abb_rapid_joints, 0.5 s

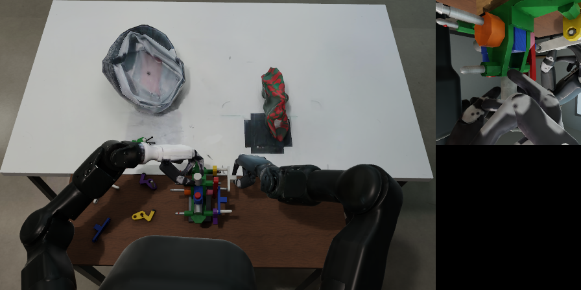R joints -99 -35 125 -4 75 17 -25, 480 -68 105, -14 81 -57, 99 13 -6, 13, tips -74 93 150, -80 131 159, -83 101 130, -110 121 131, -96 103 84. L joints -58 33 -39 12 -10 8 -48, 445 28 170, -63 -72 -28, 75 -66 1, 20, tips 65 100 154, 69 143 159, 74 111 130, 101 133 132, 88 112 84. Camera 28 -40 1102, 49 2 -87, 5 -100 1
T_ROB_R: MoveAbsJ [-99.0,-35.4,124.9,-3.7,74.5,16.8,-24.9], vmax, fine, tool0;
T_ROB_R: g_MoveTo 12.9;
T_ROB_R: Set_thumb [-73.8,93.2,150.3];
T_ROB_R: Set_index [-79.7,130.9,159.4];
T_ROB_R: Set_middle [-82.8,101.5,129.6];
T_ROB_R: Set_ring [-110.3,120.9,130.8];
T_ROB_R: Set_little [-96.5,103.3,84.4];
T_ROB_L: MoveAbsJ [-57.6,33.0,-39.4,11.8,-9.8,7.8,-47.8], vmax, fine, tool0;
T_ROB_L: g_MoveTo 20.2;
T_ROB_L: Set_thumb [64.9,99.6,153.7];
T_ROB_L: Set_index [68.9,142.9,158.8];
T_ROB_L: Set_middle [73.8,110.9,130.1];
T_ROB_L: Set_ring [101.2,132.7,132.2];
T_ROB_L: Set_little [88.4,111.7,83.6];

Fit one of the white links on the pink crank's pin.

T_ROB_R: MoveAbsJ [-101.0,-32.9,128.3,-3.4,77.5,14.3,-26.0], vmax, fine, tool0;
T_ROB_R: g_MoveTo 0.0;
T_ROB_R: Set_thumb [-73.9,92.8,150.4];
T_ROB_R: Set_ring [-110.3,120.8,130.8];
T_ROB_L: g_MoveTo 0.0;
T_ROB_L: Set_thumb [65.1,99.1,153.8];
T_ROB_L: Set_index [68.8,142.1,158.6];
T_ROB_L: Set_middle [73.7,110.9,130.0];
